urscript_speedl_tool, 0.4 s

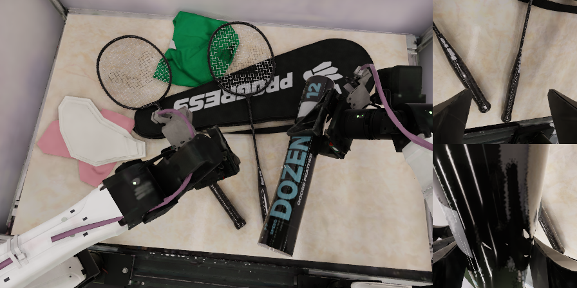R 187 590 170, -59 76 26, 67 64 -36, 63. L -1 608 113, 35 80 50, 83 -51 24, 86. Camera 776, -1 97 26, 100 1 0

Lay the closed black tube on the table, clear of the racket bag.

speedl(in_tool([0.016, 0.136, -0.037, -0.39, 0.16, 0.22]), a=5) # right
rq_move(189) # right
speedl(in_tool([-0.049, -0.027, 0.026, 0.44, 0.19, -0.02]), a=5) # left
rq_move(0) # left
